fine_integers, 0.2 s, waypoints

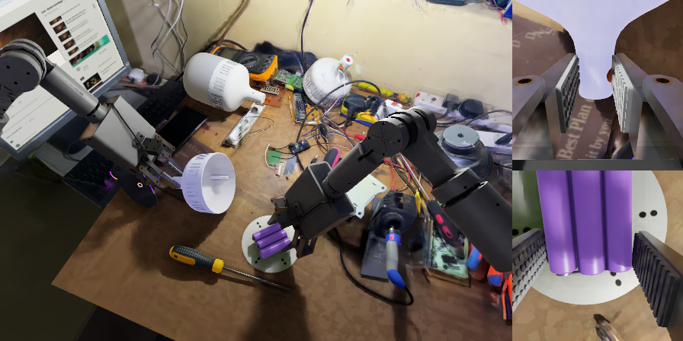R 434 -67 24, -15 31 -94, 79 61 8, 55. L 489 182 54, 1 -49 -87, -100 -1 0, 22. Camera 225 -71 623, 49 13 -86, 26 -97 0
43369,-6689,2390,-12326,-25685,-3195,5540,48949,18229,5424,19410,-19330,5102,2225

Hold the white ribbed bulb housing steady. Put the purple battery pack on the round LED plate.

43236,-6662,2204,-12331,-25645,-3253,4459,48949,18541,4856,18974,-18910,5708,2123
